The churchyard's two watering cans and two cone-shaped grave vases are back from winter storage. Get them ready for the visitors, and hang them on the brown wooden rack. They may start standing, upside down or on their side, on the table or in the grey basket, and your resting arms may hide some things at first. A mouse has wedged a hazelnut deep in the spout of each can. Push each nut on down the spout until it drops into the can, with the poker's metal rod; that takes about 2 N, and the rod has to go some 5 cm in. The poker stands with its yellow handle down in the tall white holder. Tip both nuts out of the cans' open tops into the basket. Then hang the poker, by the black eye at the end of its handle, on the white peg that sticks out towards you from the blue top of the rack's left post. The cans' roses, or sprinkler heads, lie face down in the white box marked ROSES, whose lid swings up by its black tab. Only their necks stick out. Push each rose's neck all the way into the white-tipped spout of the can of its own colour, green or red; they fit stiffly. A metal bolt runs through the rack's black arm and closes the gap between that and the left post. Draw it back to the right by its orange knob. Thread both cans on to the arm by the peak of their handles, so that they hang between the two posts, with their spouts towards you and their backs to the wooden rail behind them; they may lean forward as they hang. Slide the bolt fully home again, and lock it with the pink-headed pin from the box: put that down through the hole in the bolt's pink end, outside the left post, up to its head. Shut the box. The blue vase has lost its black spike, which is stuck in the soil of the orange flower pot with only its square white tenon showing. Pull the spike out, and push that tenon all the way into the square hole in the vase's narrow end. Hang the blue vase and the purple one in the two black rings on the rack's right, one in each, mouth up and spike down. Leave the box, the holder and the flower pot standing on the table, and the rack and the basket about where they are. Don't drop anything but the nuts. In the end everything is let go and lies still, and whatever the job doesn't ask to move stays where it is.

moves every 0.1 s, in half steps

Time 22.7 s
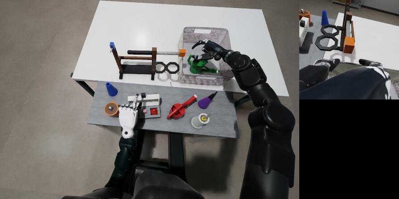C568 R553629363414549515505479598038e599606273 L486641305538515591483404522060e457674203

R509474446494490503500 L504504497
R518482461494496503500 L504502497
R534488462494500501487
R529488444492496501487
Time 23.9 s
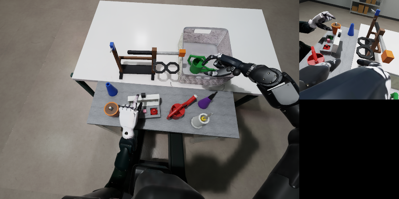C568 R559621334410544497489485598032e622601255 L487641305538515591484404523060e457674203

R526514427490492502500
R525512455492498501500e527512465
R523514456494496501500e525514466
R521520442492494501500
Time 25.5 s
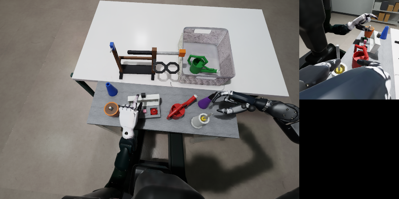C568 R570633295410535473470495595032e638607228 L487641305538515591484404523060e457674203

R507534466494496499500
R503526471
R501514482
R496510487498498500500
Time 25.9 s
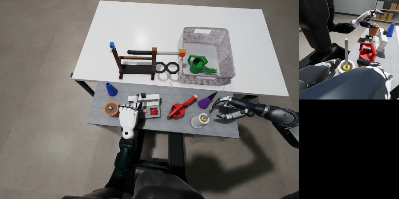C568 R571638290411535471468498595032e639609225 L487641305538515591484404523060e457674203

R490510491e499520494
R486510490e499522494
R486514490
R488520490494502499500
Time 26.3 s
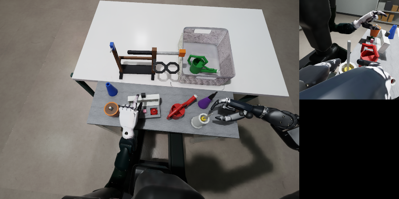C568 R569638288411534470467496594032e639611224 L487641305538515591484404523060e457674203

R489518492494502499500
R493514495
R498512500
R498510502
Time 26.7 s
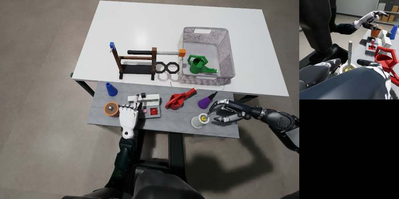C568 R568638287411534469466496594032e639611223 L487641305538515591484404523060e457674203

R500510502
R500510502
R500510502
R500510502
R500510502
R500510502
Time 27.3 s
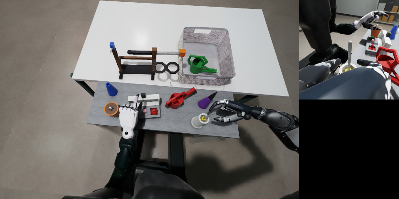C568 R568639287411534469467497594032e639611223 L487641305538515591484404523060e457674203

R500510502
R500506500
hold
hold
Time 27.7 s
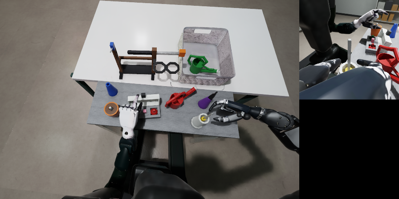C568 R568640287411534470467498594032e639612224 L487641305538515591484404523060e457674203

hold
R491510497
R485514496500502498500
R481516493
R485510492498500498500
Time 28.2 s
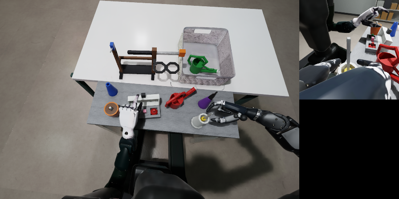C568 R566642287411535471468499595032e639613224 L487641305538515591484404523060e457674203

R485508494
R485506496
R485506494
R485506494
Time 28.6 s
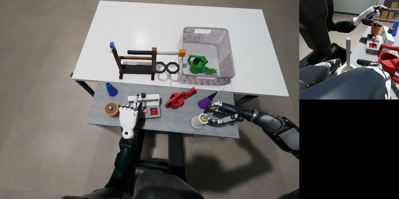C568 R563643286411535471468499595032e638613224 L487641305538515591484404523060e457674203

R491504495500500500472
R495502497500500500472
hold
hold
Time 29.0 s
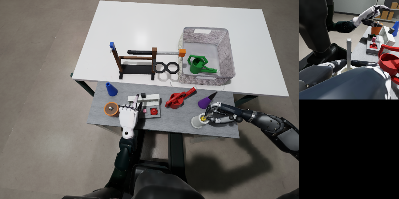C568 R562643286411535471468499595006e638613224 L487641305538515591484404523060e457674203

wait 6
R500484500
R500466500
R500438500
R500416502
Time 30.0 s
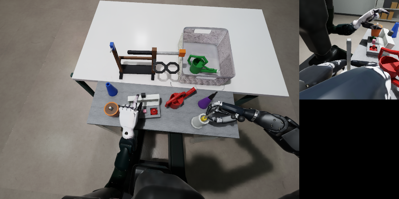C568 R562638285411535470469502595006e639610224 L487641305538515591484404523060e457674203

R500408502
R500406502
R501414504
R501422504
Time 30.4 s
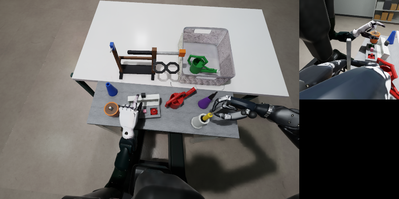C568 R562624285411535470469501595006e639604224 L487641305538515591484404523060e457674203

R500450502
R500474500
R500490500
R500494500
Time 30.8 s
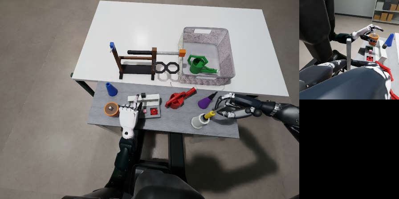C568 R562619286411536471469500595006e639601224 L487641305538515591484404523060e457674203

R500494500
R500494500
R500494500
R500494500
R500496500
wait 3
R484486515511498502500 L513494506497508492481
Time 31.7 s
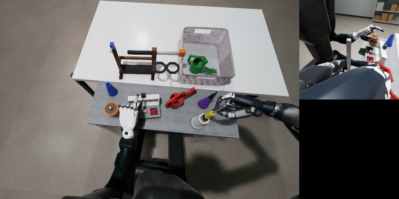C568 R562618286411536471469499595006e639601225 L487642305539515591483404523056e457674203

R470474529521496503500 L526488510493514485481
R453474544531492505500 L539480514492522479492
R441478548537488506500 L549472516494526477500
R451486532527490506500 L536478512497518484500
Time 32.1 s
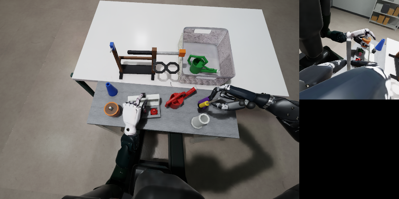C568 R555615294411539475466482592006e636604232 L493640307553515584475409532043e458675207

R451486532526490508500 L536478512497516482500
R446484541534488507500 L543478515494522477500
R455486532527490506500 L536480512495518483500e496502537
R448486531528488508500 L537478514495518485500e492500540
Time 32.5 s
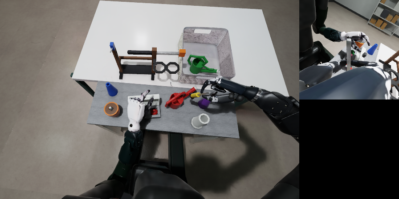C568 R549613300412541478463468587006e632608240 L500637309563511577468413538043e460675211

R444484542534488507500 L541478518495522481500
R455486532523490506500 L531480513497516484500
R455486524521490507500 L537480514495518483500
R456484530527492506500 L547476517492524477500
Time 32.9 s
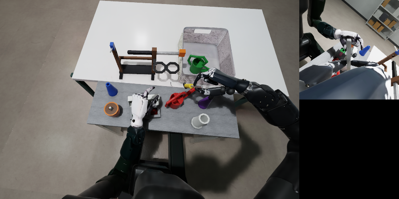C568 R541611308412543483461451578006e626612248 L507634312574505567462421548043e461675218

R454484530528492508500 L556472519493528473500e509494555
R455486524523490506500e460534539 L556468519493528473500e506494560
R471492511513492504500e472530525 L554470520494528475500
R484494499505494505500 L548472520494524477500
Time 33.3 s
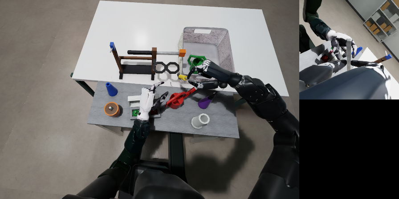C568 R536609313411543485460441570006e621615254 L517629315586493551458432561043e463674227

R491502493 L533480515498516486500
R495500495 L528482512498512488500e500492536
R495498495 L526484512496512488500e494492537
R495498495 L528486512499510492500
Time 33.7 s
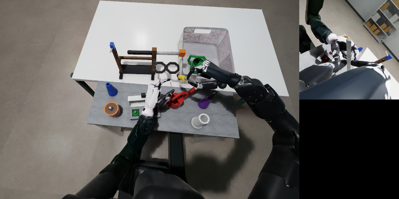C568 R536609313411543485460441570006e621616254 L523627317589487543459438566043e464672233

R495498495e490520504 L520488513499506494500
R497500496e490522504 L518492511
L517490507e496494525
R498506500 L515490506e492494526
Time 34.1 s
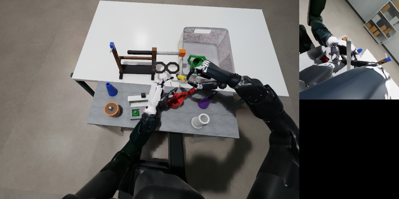C568 R535609312411542484459439568006e620619255 L526626318590485541459439568043e465671236

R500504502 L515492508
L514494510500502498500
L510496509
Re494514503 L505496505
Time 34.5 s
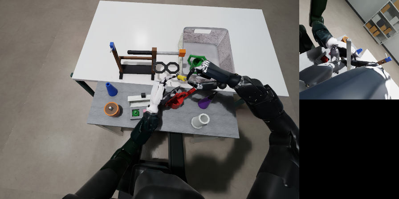C568 R535609312411543484459439568006e620619255 L528626319590486541460439568043e465671239

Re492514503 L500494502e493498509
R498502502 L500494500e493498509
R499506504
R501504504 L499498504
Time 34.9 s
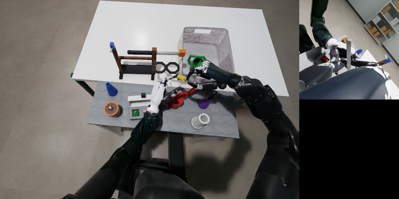C568 R535608312411542484459438567006e619621255 L529625319590485540460439568043e464670239

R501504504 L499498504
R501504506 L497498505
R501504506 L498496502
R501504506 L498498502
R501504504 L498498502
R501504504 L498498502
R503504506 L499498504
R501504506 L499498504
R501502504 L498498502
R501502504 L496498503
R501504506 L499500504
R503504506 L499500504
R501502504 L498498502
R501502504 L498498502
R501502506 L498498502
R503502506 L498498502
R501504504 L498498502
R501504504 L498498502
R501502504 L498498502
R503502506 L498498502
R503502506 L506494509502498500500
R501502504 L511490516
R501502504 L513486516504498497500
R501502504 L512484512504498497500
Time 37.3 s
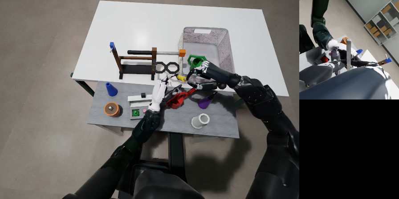C568 R535609312411542484459439567006e619621255 L530624321590484541459439568043e466669242

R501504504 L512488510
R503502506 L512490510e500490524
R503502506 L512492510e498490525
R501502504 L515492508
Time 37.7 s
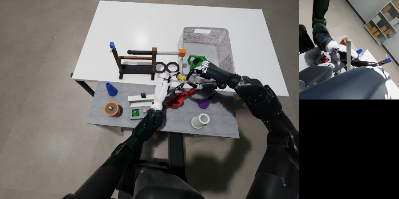C568 R535609312411542484459439567006e619621255 L533623322590483541458438567043e466668245

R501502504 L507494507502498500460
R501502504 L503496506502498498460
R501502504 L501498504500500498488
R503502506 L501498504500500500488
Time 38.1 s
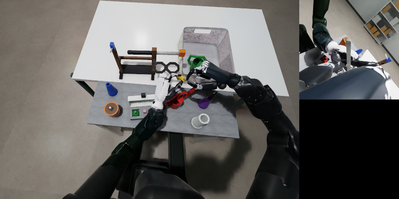C568 R535609312411542484459439567006e619621255 L533623323590483541458438566017e467668246

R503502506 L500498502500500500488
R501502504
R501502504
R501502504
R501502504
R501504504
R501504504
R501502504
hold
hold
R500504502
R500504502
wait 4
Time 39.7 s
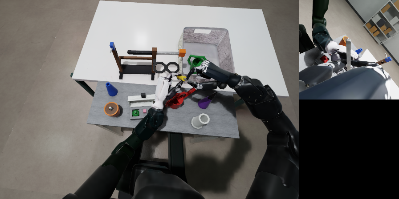C568 R535609312411542485459439568006e619621255 L534623323590483541458438566017e467668246

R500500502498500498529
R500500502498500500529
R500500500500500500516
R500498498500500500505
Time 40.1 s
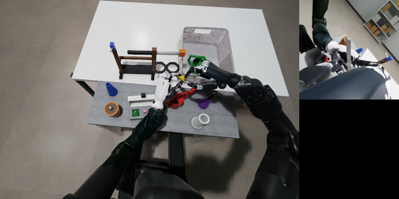C568 R535609312411543484459440569022e619621255 L534623323590483541458438567017e467668246

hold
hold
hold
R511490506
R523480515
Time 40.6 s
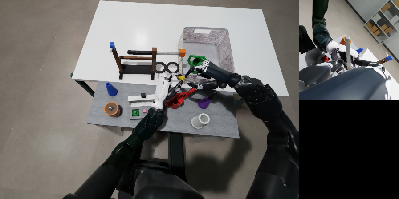C568 R536609313411542484460442570022e619620255 L534623323590483541458438566017e467668246

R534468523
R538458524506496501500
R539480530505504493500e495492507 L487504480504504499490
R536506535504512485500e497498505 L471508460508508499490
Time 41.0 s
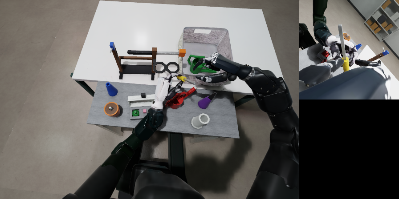C568 R543605318412545485459442571022e619617256 L533622322590482540458438566017e466668246

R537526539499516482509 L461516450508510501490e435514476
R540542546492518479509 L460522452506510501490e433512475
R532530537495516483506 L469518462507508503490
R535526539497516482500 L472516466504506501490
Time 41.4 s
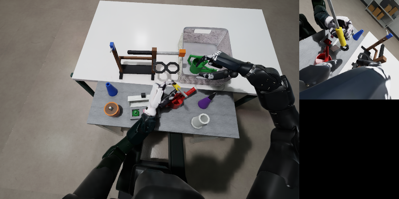C568 R549612326417556494460450577028e619616257 L527624313593480532463433565017e455670241

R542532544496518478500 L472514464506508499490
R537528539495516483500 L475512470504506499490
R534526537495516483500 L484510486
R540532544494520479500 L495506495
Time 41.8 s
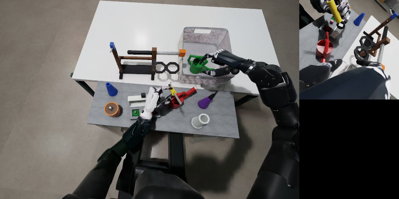C568 R557618334425566501464457583028e618613258 L523625308593479529465432564017e451671238

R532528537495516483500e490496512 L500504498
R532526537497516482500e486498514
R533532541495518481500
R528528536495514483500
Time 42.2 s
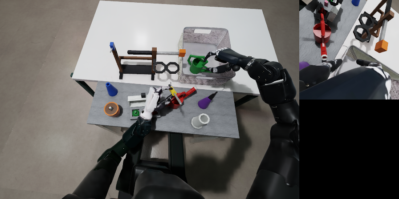C568 R564625342435576508470465589028e616612260 L523625308593479529465432564017e450671238

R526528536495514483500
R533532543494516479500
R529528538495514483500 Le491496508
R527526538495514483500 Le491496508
